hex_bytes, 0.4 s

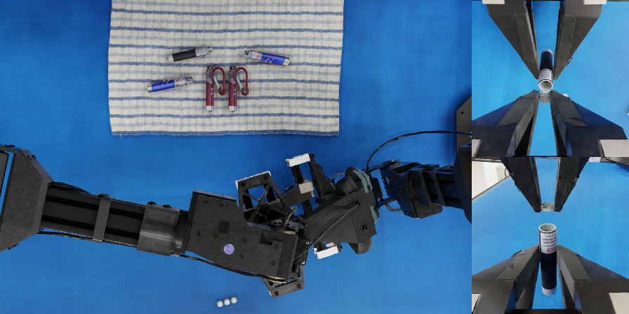R 48 800 -97, -96 2 -29, -29 0 96, 11. L 47 754 -98, -2 100 1, 29 2 -96, 7. Camera 860, 1 100 0, 100 -1 0

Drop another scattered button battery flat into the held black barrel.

800800800800800800FFF80380D873800800800F16
